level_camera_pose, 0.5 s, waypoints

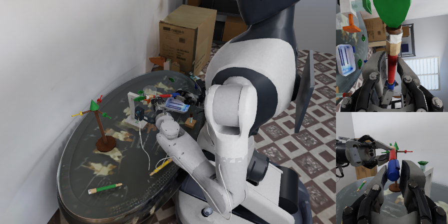R 43 685 842, -85 -46 -26, -30 1 96, 19. L -58 665 802, -26 0 97, 11 -99 3, 15. Camera 958, 0 69 72, 100 0 0
R511671460415454474470501596019 L486666450474500597511401503015

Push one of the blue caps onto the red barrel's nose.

R508671459415454474470501596000 L486666451475500597510401503000
